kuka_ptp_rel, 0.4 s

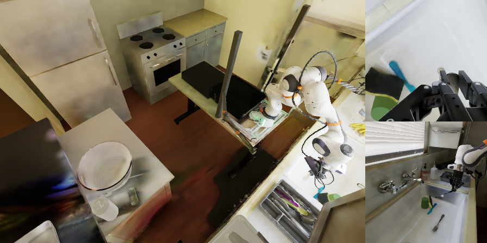R joints -83 21 55 -127 -19 137 -74, 481 -248 222, 1 8 -100, -85 53 4, 22. Camera 283 -1214 1348, -49 39 -78, 63 78 0

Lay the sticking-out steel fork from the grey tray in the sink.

PTP_REL {A1 4.90, A2 4.53, A3 -1.26, A4 0.82, A5 -4.25, A6 1.53, A7 0.01}
GRIP(0.4)
